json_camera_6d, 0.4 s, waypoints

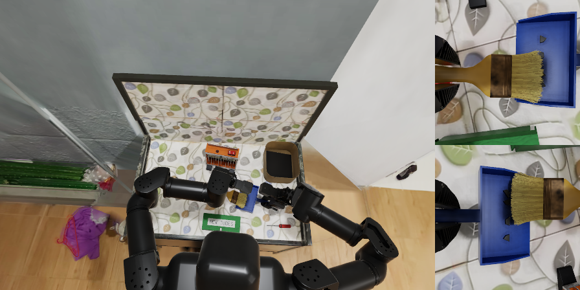R 232 279 1233, -36 31 88, 30 -85 42, 18. L 22 226 1217, -3 44 90, -30 85 -43, 24. Camera 1262, 0 -44 -90
{"right": {"position": [0.232, 0.279, 1.233], "rotation": [-0.881, -0.419, -0.219, 0.301, -0.854, 0.424], "gripper": 0.018}, "left": {"position": [0.022, 0.226, 1.217], "rotation": [0.952, 0.286, -0.109, -0.304, 0.851, -0.427], "gripper": 0.024}}

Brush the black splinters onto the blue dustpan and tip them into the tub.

{"right": {"position": [0.232, 0.279, 1.233], "rotation": [-0.881, -0.419, -0.218, 0.302, -0.854, 0.423], "gripper": 0.000}, "left": {"position": [-0.006, 0.196, 1.199], "rotation": [0.954, 0.284, -0.100, -0.299, 0.855, -0.423], "gripper": 0.000}}
